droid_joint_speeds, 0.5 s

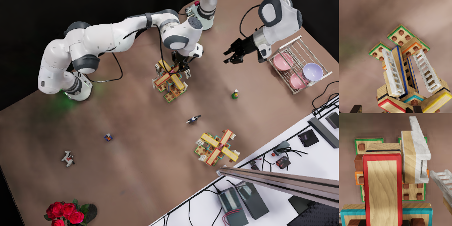R joints 55 38 15 -67 -15 91 -24, 312 74 272, 2 -23 -97, 100 7 0, 31. L joints -20 -5 9 -116 -35 96 -50, 442 296 387, -28 -55 -79, 77 -62 15, 49. Camera 724 -233 1329, -19 12 -97, 53 85 0

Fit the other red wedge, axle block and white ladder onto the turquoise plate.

[-0.01, -0.02, 0.00, -0.06, 0.01, 0.05, 0.01, 1.00, 0.00, 0.00, 0.00, 0.00, 0.00, 0.00, 0.00, 0.45]
